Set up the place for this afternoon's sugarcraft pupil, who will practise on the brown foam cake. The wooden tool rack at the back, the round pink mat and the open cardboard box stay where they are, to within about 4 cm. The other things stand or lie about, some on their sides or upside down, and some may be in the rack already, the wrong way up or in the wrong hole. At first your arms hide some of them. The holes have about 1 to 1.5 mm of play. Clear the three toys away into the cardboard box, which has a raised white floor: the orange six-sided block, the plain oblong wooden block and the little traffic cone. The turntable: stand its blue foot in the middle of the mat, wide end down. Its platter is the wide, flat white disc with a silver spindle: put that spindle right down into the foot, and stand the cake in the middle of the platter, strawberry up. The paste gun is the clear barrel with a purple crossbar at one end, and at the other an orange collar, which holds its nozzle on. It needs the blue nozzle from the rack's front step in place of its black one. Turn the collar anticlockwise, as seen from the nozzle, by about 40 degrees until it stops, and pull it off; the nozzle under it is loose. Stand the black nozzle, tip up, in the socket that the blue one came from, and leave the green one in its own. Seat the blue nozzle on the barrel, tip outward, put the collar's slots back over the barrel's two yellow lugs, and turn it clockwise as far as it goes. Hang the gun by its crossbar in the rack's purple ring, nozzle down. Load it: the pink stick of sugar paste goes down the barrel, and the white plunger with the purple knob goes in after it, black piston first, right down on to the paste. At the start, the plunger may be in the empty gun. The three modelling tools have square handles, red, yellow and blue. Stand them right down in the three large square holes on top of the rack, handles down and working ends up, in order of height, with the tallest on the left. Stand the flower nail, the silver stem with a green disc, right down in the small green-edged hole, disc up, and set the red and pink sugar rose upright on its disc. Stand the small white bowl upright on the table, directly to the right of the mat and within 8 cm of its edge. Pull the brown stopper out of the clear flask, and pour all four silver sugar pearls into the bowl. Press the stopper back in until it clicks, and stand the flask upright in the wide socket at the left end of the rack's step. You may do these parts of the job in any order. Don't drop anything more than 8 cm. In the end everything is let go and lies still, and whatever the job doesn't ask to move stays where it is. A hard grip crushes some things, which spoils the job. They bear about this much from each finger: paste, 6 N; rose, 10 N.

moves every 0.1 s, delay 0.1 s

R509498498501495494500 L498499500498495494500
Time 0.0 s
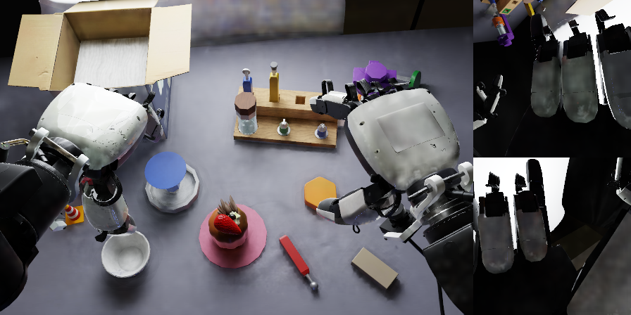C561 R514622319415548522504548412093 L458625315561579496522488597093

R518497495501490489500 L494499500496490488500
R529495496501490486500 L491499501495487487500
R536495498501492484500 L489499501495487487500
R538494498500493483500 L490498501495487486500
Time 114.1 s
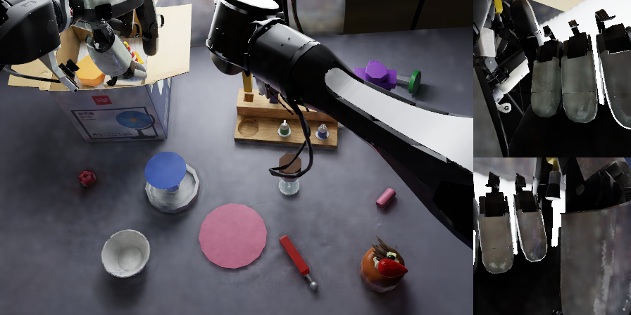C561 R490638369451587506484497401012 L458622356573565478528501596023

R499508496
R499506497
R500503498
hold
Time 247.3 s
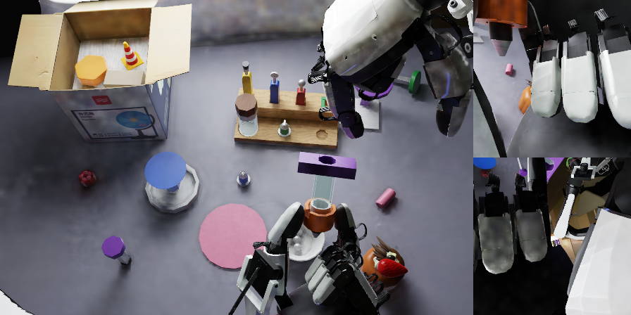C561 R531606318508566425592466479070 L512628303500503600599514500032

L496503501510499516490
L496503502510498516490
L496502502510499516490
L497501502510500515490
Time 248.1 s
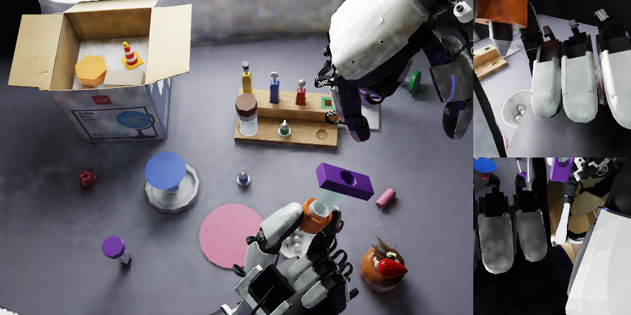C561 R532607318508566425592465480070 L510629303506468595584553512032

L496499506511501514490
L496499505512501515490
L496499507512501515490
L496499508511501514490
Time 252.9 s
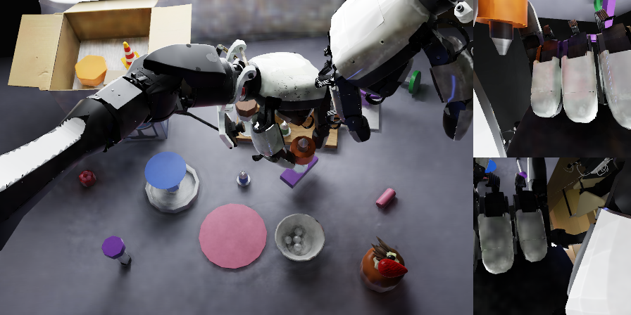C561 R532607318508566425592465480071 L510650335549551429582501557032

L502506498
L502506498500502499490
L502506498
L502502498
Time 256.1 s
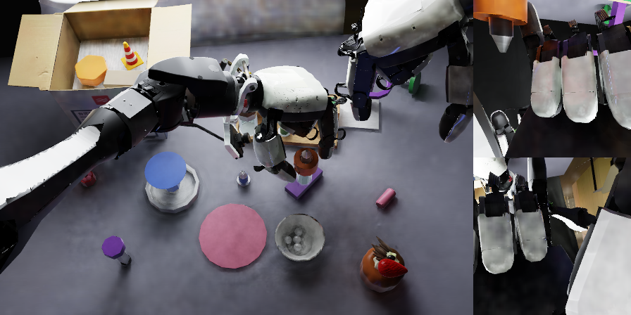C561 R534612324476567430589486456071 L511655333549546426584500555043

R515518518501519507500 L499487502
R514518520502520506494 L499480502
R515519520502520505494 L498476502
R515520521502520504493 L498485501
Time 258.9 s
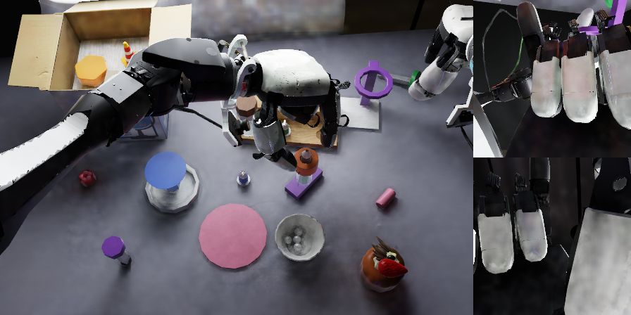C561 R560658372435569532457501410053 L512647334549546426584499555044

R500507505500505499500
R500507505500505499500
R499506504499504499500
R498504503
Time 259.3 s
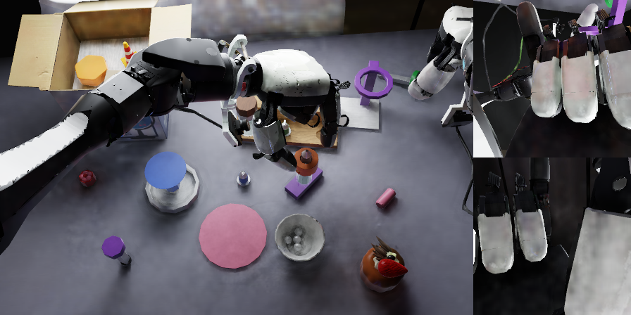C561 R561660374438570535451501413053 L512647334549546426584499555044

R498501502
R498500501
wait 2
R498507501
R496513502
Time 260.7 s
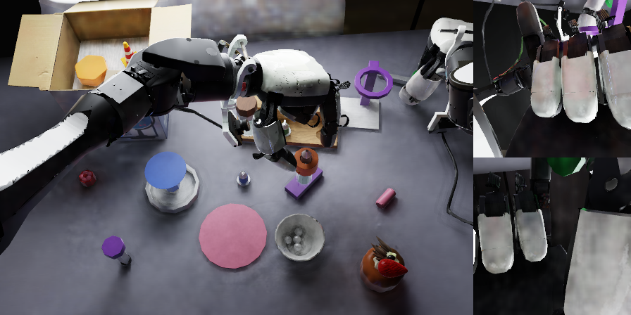C561 R559668376439571536449500414041 L512647334549546426584499555044

R499501500500499500493
R500501500500499500493
R500501499500500500493
R499497499
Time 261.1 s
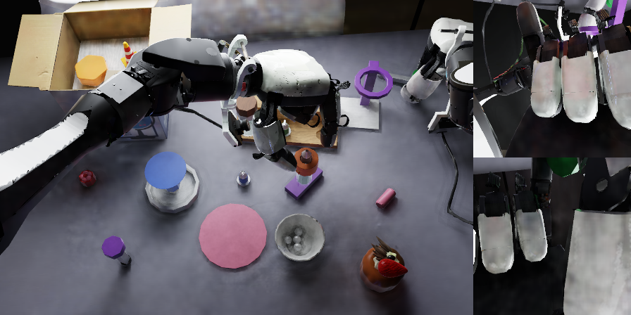C561 R559668376439570536449500414037 L512647334549546426584499555044

R498493500
R498486500
R499480501
R502483502
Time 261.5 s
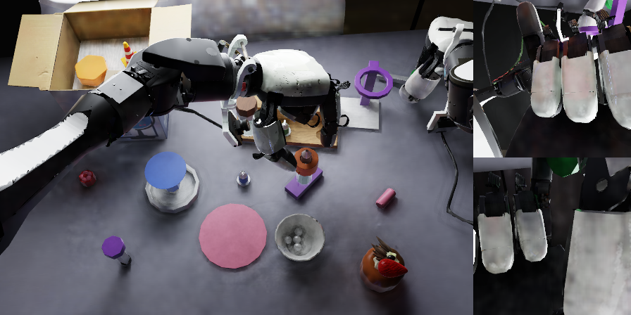C561 R558666375439571535450500413037 L512647334549546426584499555044

R504490502
R503496501
hold
hold
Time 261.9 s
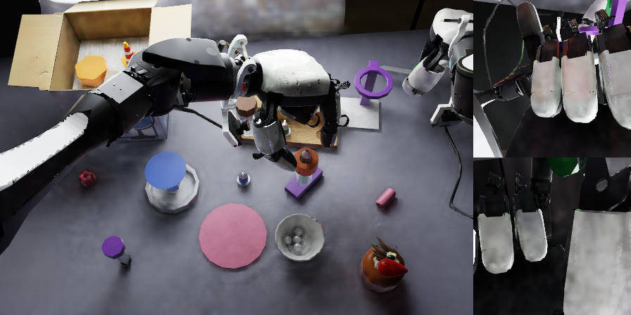C561 R559663376439571536450500414037 L512647334549546426584499555044

hold
R508479492503499501490 L494484491501496501500
R516459484505498501490 L488469482502492501500
R520454480506498501490 L477471483503493501500
R520458480506499501490 L470484487503495501500
R516463479506499501490 L466495488502495502500
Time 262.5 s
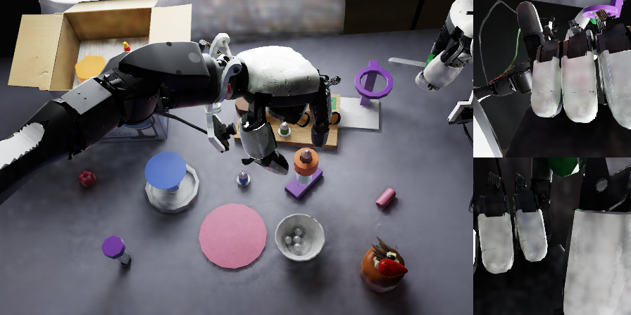C561 R562651370437568538452505412037 L506638328554547430579500561044

R508476486504499502490 L477497493501496501500
R500479483504499502490 L478498493500497500500
R495476478506498502490 L473500493500496500500
R492472473507497502490 L467500490500496501500
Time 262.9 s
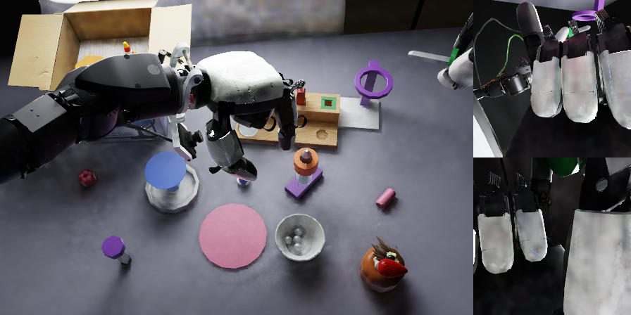C561 R564641364436564541453510412037 L496637326557549434576500565044

R497482481504498501490 L476500495500497501500
R492487482504499501490 L478499496500497501500
R483488478505498501490 L474500493500497500500
R475487472506497502490 L468500490500496500500
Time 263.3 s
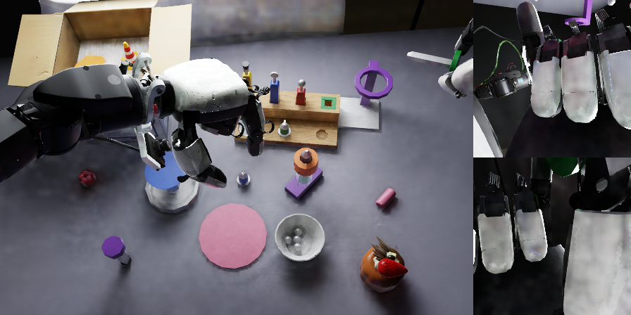C561 R561634357434560545455516412037 L486638324559550437573500569044

R482493480503497501490 L476500495500496500500
R480497482503497501490 L477498495500496501500
R476498483505498501490 L475497492500496501500
R469499478505498501490 L469497489500496501500
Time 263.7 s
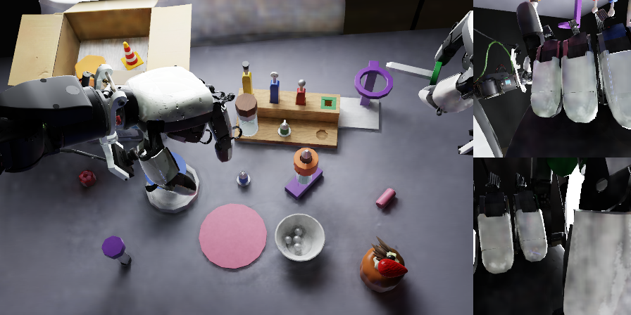C561 R552630350431556546458521412037 L476637322562551440569500572044

R476502483 L477498494500496500500
R473503485502497501490 L499494502500493499496
R469503486504498501490 L519490508500491499500
R464504483504498500490 L528487510501490499500
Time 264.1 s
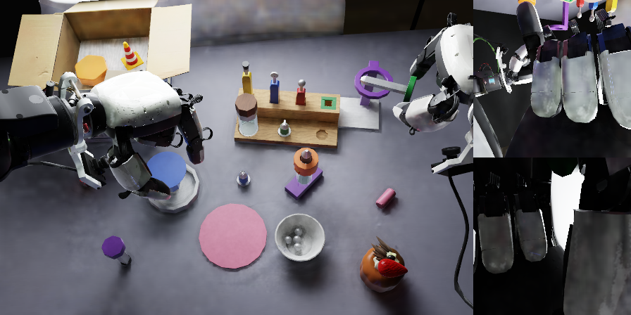C561 R543630345430553548459526412037 L470636322567551446562501579044

R471505486501497501490 L519492507502495500500
R469505487502497501490 L517491508504495498489
R467505487503498501490 L521487509504492495489
R462506485504498501490 L525483511505490494492
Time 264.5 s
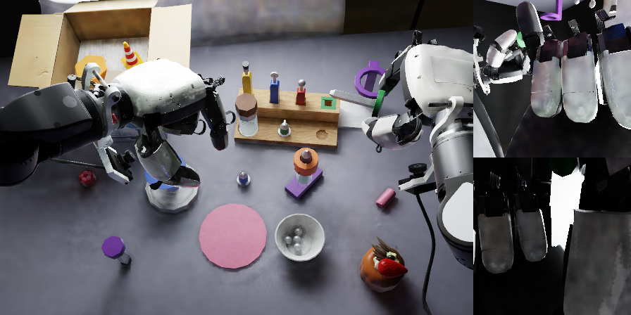C561 R533631340429551549460529413037 L479632325574550454553498585039

R469506487502496501490 L518489506504495496500
R468507488501497501490 L517491505504496496492
R467507489502498501490 L519489507505495493492
R462507488504498501490 L522488509506494491494
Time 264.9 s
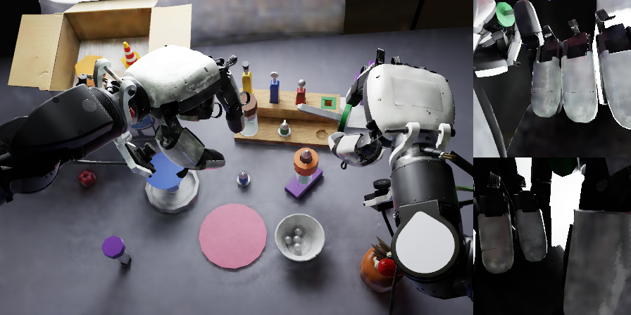C561 R522632337428548550462532413037 L486627328582546465544490589031

R470507490502497501490 L515493505506498495500
R483506494 L513498509508499495494
R495502498 L517497511506497490494
L514499512508498493500
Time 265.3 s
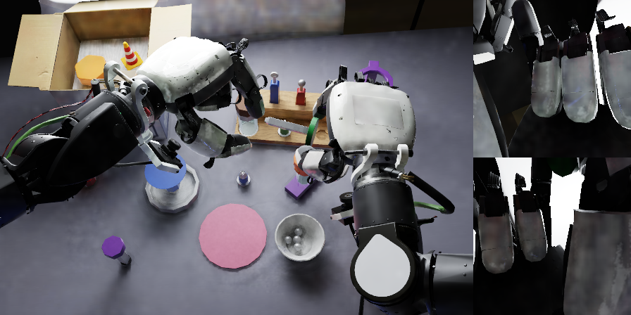C561 R512634333426547548465534413037 L493624330589536472537480591025

L509505510505500493500
L504509510504501494500
L500512510504501497500
L500509509503500498500
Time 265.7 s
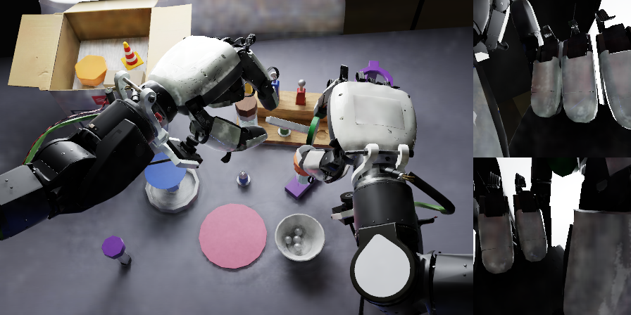C561 R513634334426547549464534413037 L497625333592528473535471589023

L501507508503500498500
L501507507502501497500
L501507506502501497500
L500508507502500497500
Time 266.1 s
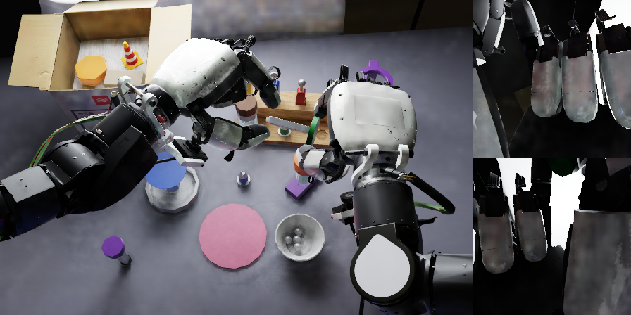C561 R513634334426547549464534413037 L498628336593525473534467588023

L500505505
L500503503
hold
hold
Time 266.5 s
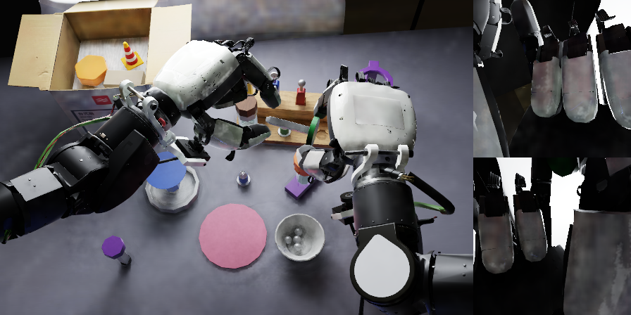C561 R513634334426547549464534413037 L498629337594523473534465588023

hold
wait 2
L505504500
L508508500
L509508499498500500500
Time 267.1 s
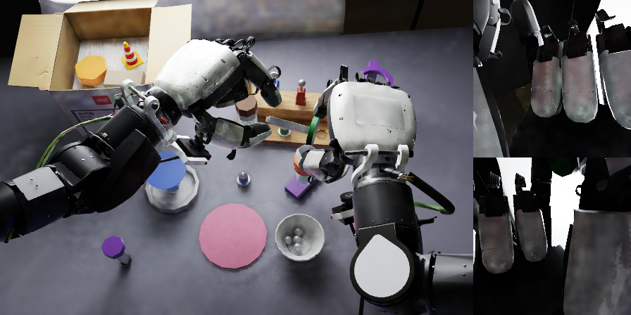C561 R513634334426547549464534413037 L499630337594523474533465587023

L507507499
L505506500
L505506500
L506507500499500501500
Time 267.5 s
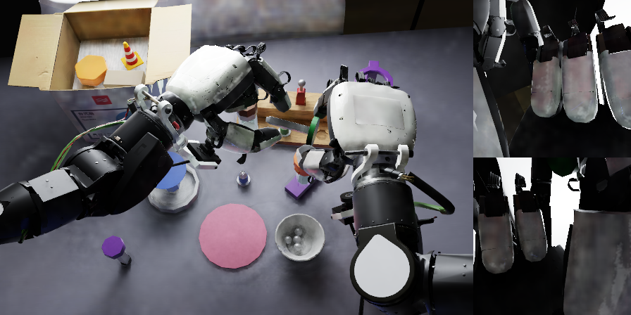C561 R513634334426547549464534413036 L501633337594523473534466588023

L505504500
L503503500
L502504500
L501503501499499500479
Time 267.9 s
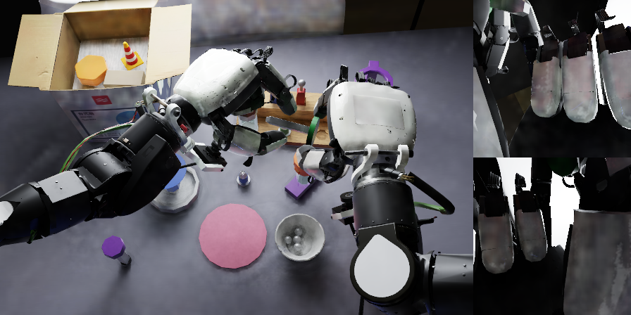C561 R513634334426546549464534413036 L503634337593523473534466588023

L501502500499499500479
L500500500500500500488
hold
hold
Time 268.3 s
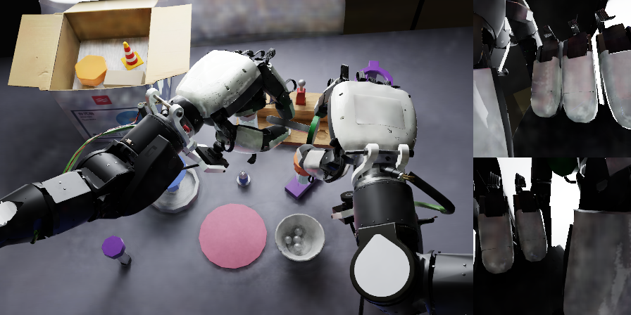C561 R513634334426546549464534413036 L504635337594523473533467588007

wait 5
R500500501500500500521
R500500501500500500521
R500500500500500500514
R500500500500500500509
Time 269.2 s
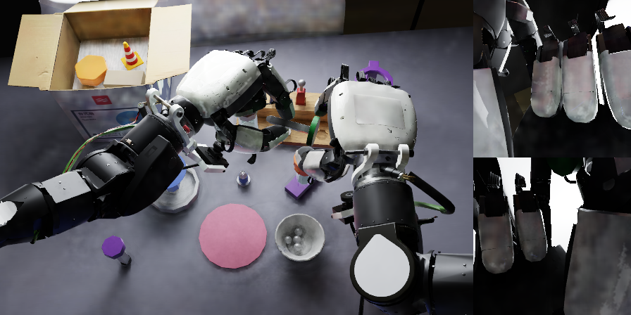C561 R513634334426546549464534413044 L504635337593523473534467588007

R500500500500500500506
R500500500500500500505
R500500500500500500505
hold
R502494497
R504488493
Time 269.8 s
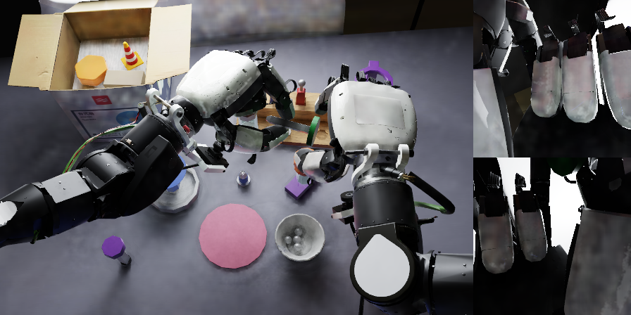C561 R513634334426547549464534413048 L504635337593523473534467588007

R507482491
R510479490
R508485494
R504493497
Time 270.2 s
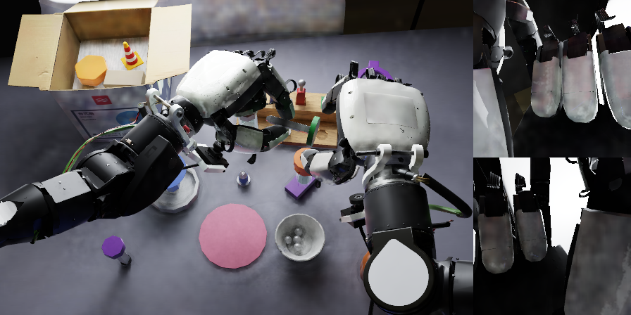C561 R515628331426547549464535413048 L504635337593523473534467588007

R502499499
hold
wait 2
R492492492504494501500
R484484483508488501500
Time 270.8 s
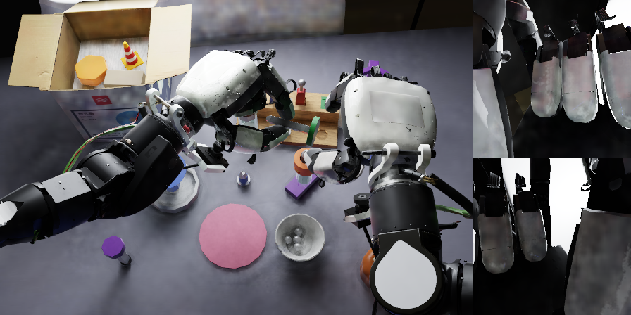C561 R515627330426545549465536413048 L504635337593523473534467588007

R480480477510485501500 L489490498498503493496
R482482476509485501500 L477480496496505487496
R483482477509485501500 L469480496498505487496
R484482477509486501500 L469482495497505487496
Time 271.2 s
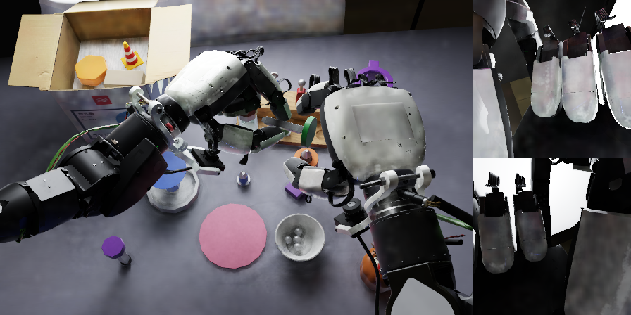C561 R506618323416537539482548414048 L500630334594508466534468588007

R484482478509486500500 L478486488497506487496
R483483478509485500500 L483488484497506486496
R483482479509485501500 L487490480496506485496
R485484481508487501500 L489492481496506486496
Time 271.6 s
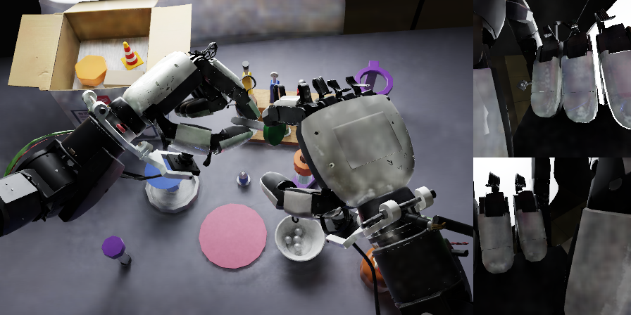C561 R498610314408531525499560420048 L492623329590486459535467588007

R491490488506493500500 L493495488498504491496
R497497496502498499500 L494494489498503491496
R500500499 L494493486497504490496
L494494486497504490496
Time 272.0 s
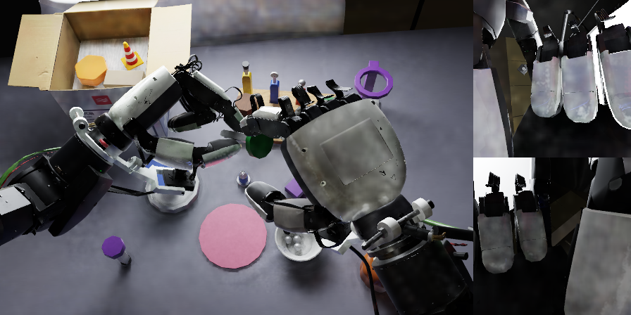C561 R495606310406530518506565425048 L488620324584470455535467588007

L496497492499502494496
L497497494499502495496
L496496494498502495496
L496496494498502495496
